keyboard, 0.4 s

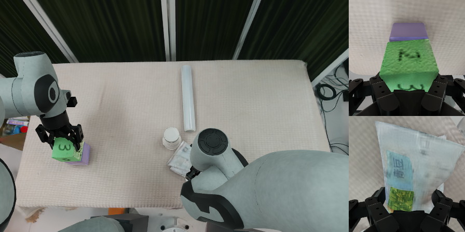R 85 831 144, 0 100 0, -66 0 -75, 76. L -375 751 195, 0 85 -53, 100 0 0, 64. Camera 871, -1 92 38, 100 1 0

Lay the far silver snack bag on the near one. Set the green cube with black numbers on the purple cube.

R> d3 r13 z9 L> r9 w6 z21
